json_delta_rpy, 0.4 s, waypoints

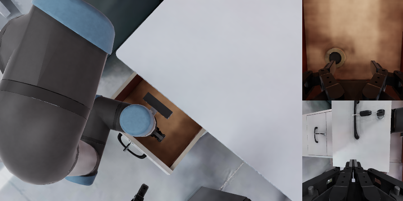R 4 -96 571, 93 -15 -34, 32 -12 94, 1. L 200 -38 555, 13 -5 -99, -33 -94 0, 70. Camera 60 -102 1585, 21 8 -97, 36 -93 0

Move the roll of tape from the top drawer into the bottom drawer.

{"right": {"rotation": {"roll": 0.1, "pitch": 0.0, "yaw": 0.0}, "grip": 0.00}, "left": {"position": {"x": 17.7, "y": 44.5, "z": -32.0}, "rotation": {"roll": 1.3, "pitch": 3.4, "yaw": 0.1}}}
